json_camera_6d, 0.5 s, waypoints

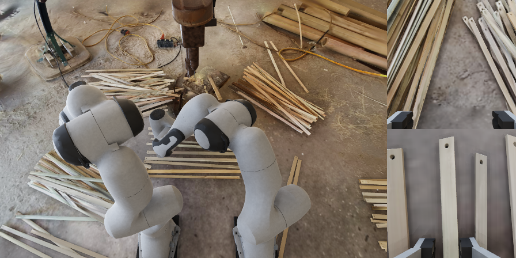R -155 85 1291, 2 54 84, 11 -84 53, 23. L -447 -17 1160, 2 54 84, 2 -84 54, 78. Camera 1140, -2 -54 -84
{"right": {"position": [-0.155, 0.085, 1.291], "rotation": [-0.993, -0.085, 0.079, 0.114, -0.840, 0.531], "gripper": 0.023}, "left": {"position": [-0.447, -0.017, 1.160], "rotation": [-1.000, -0.012, 0.028, 0.025, -0.843, 0.537], "gripper": 0.078}}

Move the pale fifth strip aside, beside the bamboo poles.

{"right": {"position": [-0.153, 0.083, 1.288], "rotation": [-0.994, -0.077, 0.075, 0.105, -0.839, 0.534], "gripper": 0.000}, "left": {"position": [-0.448, -0.017, 1.160], "rotation": [-1.000, -0.011, 0.026, 0.023, -0.843, 0.537], "gripper": 0.078}}
